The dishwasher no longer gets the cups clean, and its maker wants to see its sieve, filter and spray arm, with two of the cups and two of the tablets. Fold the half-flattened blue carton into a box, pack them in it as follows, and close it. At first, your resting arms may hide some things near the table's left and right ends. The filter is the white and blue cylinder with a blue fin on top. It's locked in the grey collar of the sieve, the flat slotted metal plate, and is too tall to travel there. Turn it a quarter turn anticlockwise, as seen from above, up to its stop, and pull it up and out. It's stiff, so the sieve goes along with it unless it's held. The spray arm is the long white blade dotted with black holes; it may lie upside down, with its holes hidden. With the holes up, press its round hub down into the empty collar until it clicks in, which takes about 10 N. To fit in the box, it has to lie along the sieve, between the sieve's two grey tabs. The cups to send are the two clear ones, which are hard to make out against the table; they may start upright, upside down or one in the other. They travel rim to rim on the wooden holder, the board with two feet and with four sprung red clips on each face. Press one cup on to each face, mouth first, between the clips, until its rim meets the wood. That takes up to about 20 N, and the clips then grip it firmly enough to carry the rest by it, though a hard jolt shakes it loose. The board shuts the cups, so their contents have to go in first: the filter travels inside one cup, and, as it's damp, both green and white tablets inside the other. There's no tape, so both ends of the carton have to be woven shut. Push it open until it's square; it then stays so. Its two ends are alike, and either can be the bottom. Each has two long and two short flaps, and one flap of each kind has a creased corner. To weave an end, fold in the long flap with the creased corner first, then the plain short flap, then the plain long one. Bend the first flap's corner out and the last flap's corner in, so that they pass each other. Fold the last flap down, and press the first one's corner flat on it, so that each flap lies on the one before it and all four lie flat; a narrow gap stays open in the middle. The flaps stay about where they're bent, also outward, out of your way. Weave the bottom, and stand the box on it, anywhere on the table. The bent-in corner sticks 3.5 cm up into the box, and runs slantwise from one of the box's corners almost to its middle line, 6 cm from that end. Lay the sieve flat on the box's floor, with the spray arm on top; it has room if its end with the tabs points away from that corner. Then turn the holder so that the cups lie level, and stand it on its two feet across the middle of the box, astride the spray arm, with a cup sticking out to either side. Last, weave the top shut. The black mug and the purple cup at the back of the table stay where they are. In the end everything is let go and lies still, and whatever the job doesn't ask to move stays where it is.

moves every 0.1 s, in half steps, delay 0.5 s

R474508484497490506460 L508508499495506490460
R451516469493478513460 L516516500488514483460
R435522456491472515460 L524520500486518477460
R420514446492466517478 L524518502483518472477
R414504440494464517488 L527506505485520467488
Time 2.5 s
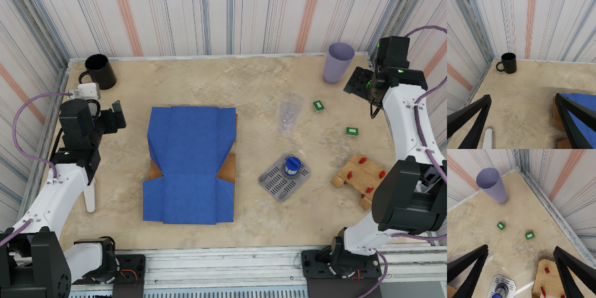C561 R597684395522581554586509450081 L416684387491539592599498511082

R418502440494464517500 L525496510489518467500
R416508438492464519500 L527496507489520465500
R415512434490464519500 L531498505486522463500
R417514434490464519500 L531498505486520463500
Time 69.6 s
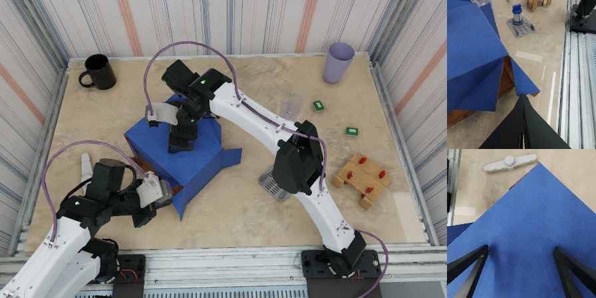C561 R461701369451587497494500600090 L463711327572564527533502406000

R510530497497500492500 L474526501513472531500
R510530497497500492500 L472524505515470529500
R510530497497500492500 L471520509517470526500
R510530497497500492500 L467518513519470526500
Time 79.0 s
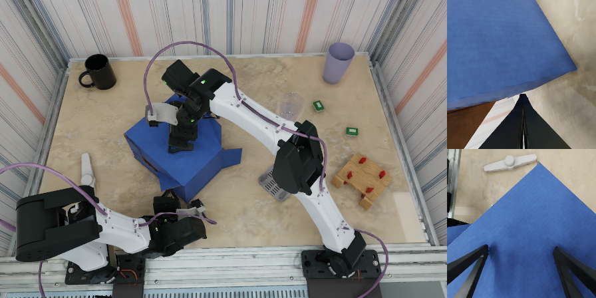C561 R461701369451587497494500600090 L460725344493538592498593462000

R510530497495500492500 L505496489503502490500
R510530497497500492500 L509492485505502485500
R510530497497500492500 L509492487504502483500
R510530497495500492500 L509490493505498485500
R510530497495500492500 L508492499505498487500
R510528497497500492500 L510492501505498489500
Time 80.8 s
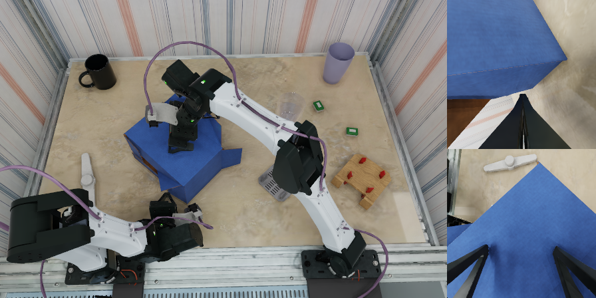C561 R461701369451587497494500600090 L458725341495537593500593462000

R510530497497500492500
R510530497495500492500 L491498493499502506500
R510530497497500492500 L483498488499502512500
R510530497497500492500 L478492484500506516500
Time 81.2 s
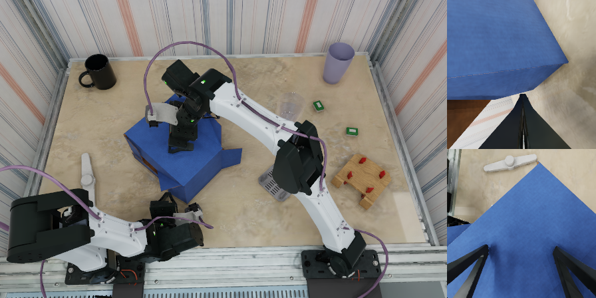C561 R461701369451587497494500600090 L459725341495537593501593463000

R510530497497500492500 L474488482498506518500
R510530497497500492500 L470482481498510524500
R510530497497500492500 L466482479497512532500
R510530497497500492500 L464480479498514538500
R510530497497500492500 L460480480498516542500
R510530497497500492500 L462478482498516544500
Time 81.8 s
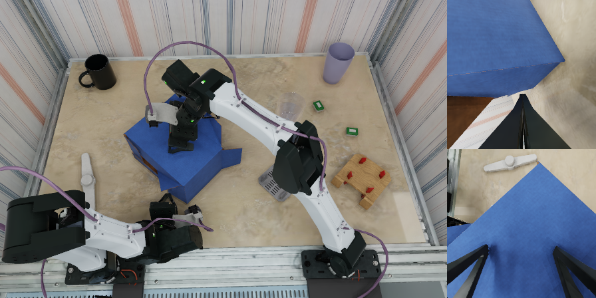C561 R461701369451587497494500600090 L459723339497537593499593463000

R510530497497500492500 L464476481498518544500
R510530497497500492500 L466476483499518546500
R510530497497500492500 L468474483498518544500
R510530497497500492500 L470472485498518544500
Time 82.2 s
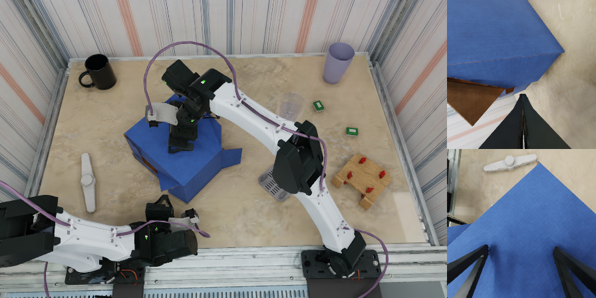C561 R461701369451587497494500600090 L457719336502537593489592463000

R510530497497500492500 L470470485499520546500
R510528497497500492500 L472466485499524550500
R510530497497500492500 L475460486499526554500
R510530497497500492500 L485456489498530557500
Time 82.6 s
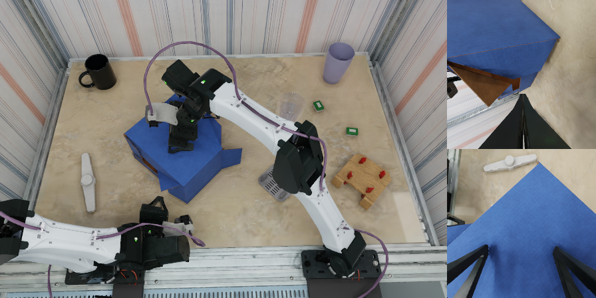C561 R461701369451587497494500600090 L455715334505538592477591464000

R510530497497500492500 L491456491496534559500
R510530497497500492500 L495458492494536559500
R510530497497500492500 L497462492494538561500
R510530497497500492500 L502474498495534553500
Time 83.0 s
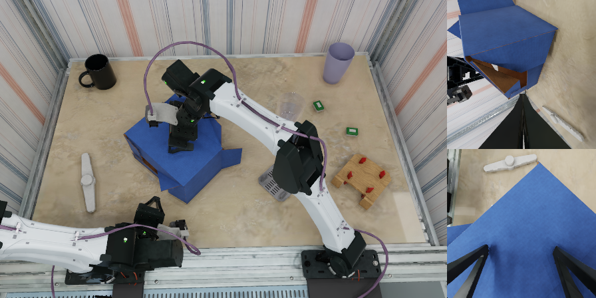C561 R461701369451587497494500600090 L454709331511538592462587468000

R510530497495500492500 L504484504496528545500
R510530497497500492500 L503498508495522535500
R510530497497500492500 L511500507496518524500
R510530497497500492500 L515502509495516515500
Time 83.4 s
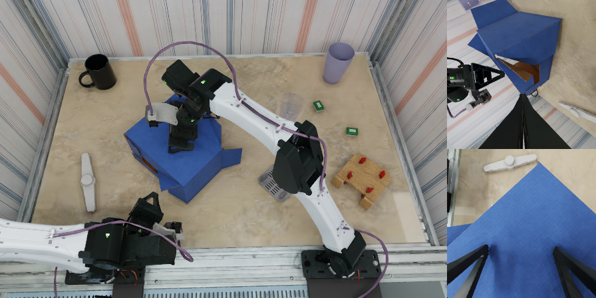C561 R461701369451587497494500600090 L456698330518539590445580476000

R510530497495500492500 L517506508495514511500
R510530497497500492500 L515508509495512507500
R510528497497500492500 L515514509495512507500
R510530497497500492500 L513520509494510505500
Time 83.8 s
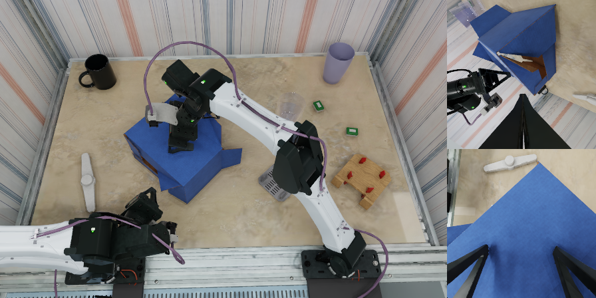C561 R461701369451587497494500600090 L455696332518542589430569482000

R510530497497500492500 L511524511494510505500
R510530497497500492500 L513526511494510505500
R510530497495500492500 L513524511496510504500
R510530497497500492500 L515524511496512502500
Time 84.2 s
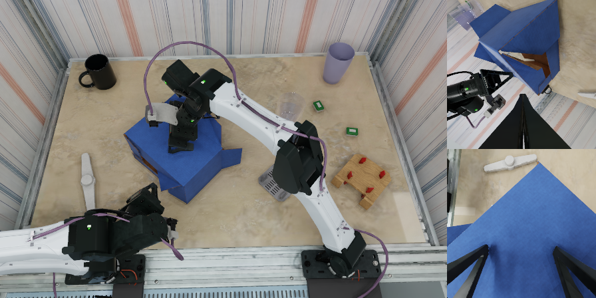C561 R461701369451587497494500600090 L456694334519542589428568483000

R510530497497500492500 L515524511496512502500
R510530497497500492500 L515520507496510502500
R510530497497500492500 L515520505496510502500
R510530497497500492500 L509524505495508507500
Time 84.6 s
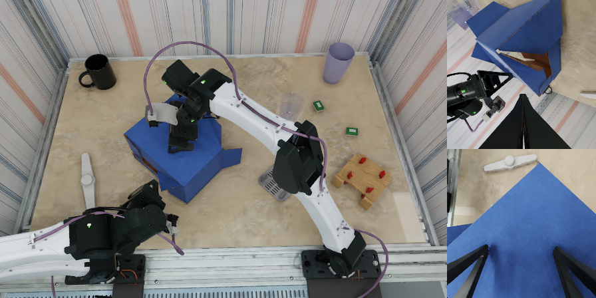C561 R461701369451587497494500600090 L456696337518542589428567483000

R510530497497500492500 L503530508495506509500
R510530497497500492500 L504528504495508509500
R510530497497500492500 L508526499495510507500
R510530497497500492500 L510524497495510507500
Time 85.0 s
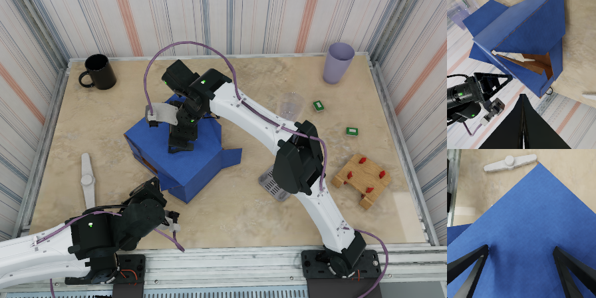C561 R461701369451587497494500600090 L457696339518541589428567484000

R510528497497500492500 L508522497494508505500
R510530497497500492500 L508522497494508505500
R510530497497500492500 L508522495494508505500
R510528497497500492500 L506520495494506505500
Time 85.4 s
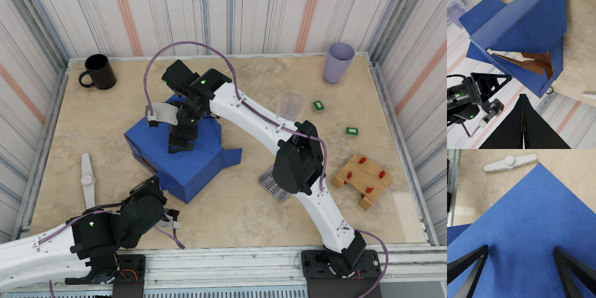C561 R461701369451587497494500600090 L456697340517542589426566483000

R510530497497500492500 L506512497496504502500
R510530497497500492500 L504506500
R510530497497500492500
R510530497497500492500
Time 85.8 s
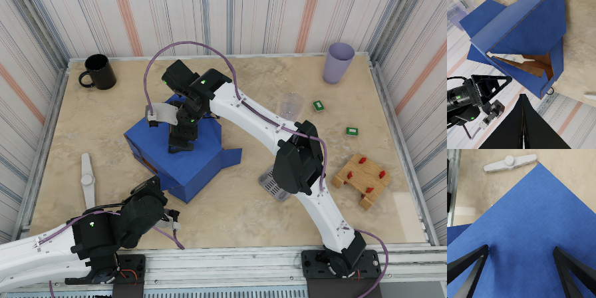C561 R461701369451587497494500600090 L457699340518543589425565484000

R510530497497500492500
R510530497497500492500
R510530497497500492500 L504512498502498498500
R510528497497500492500 L507524493504498496500
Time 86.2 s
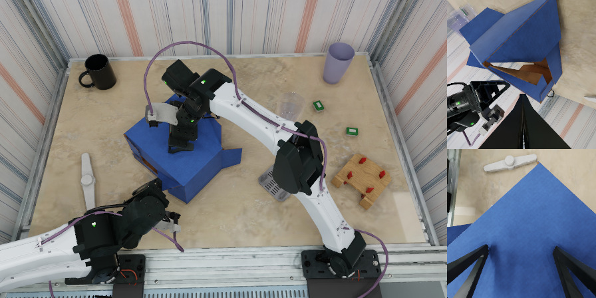C561 R461701369451587497494500600090 L458700340519544587424564484000

R510528497497500492500 L515534490504498496500
R510530497495500492500 L519532490505496491500
R510530497497500492500 L522522496505494487500
R510530497497500492500 L522514500505494485500
R510530497497500492500 L520506504505494485500
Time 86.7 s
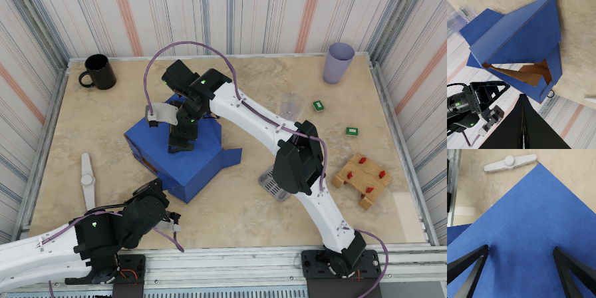C561 R461701369451587497494500600090 L458704339520545587423562485000

R510530497497500492500 L523504506505494487500
R510530497497500492500 L521502508505496487500
R510528497497500492500 L521500508505496489500
R510530497497500492500 L521498510503496488500
